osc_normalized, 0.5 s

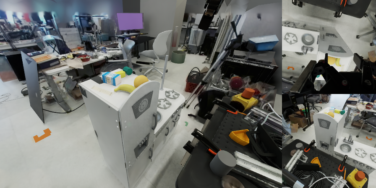R 445 101 349, 14 13 -98, -30 95 9, 68. Camera 313 466 373, 58 -58 -57, -70 -71 1

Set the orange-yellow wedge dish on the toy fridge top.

[-0.209, -0.053, -0.316, -0.104, 0.104, 0.214, 0.53]
